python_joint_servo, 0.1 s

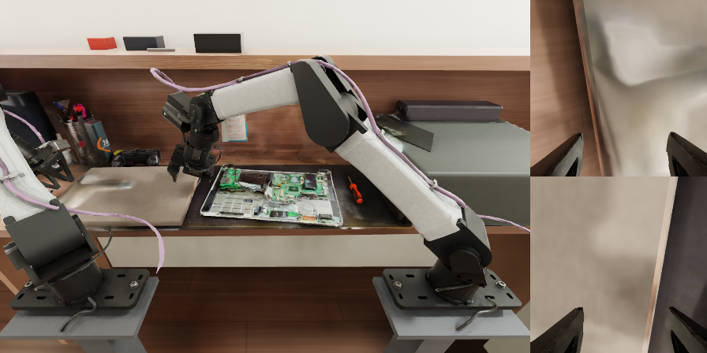R joints 59 145 126 -44 -2 57, 297 210 53, 20 42 -89, 10 -91 -40, 54. L joints 49 132 103 -76 24 54, 300 551 48, 15 -45 -88, -7 -89 45, 54. Camera -249 2 417, 84 0 -54, 0 -100 0
right.servo_j([1.038, 2.533, 2.204, -0.767, -0.037, 0.989])
right.gripper.move(0.054)
left.servo_j([0.854, 2.302, 1.789, -1.328, 0.426, 0.945])
left.gripper.move(0.054)

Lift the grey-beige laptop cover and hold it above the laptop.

right.servo_j([1.036, 2.531, 2.205, -0.772, -0.042, 0.988])
left.servo_j([0.851, 2.305, 1.793, -1.337, 0.423, 0.947])
